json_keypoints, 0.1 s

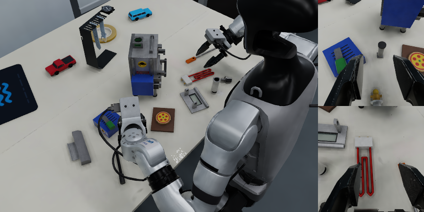R 276 -201 62, 39 63 -67, 90 -43 11, 54. L 280 150 81, 67 -55 -50, -64 -77 -1, 41. Camera -78 437 711, 40 -46 -79, -75 -66 0
{"right": {"points": [229.0, -277.5, 141.8, 242.7, -185.4, 57.5, 308.7, -217.2, 65.8]}, "left": {"points": [199.2, 216.2, 140.8, 260.2, 126.9, 80.7, 298.9, 173.6, 81.1]}}

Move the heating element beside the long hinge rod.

{"right": {"points": [233.3, -261.3, 134.9, 241.3, -167.4, 52.1, 307.9, -197.4, 56.8]}, "left": {"points": [200.9, 201.0, 141.6, 259.9, 110.4, 81.3, 299.2, 156.8, 80.8]}}
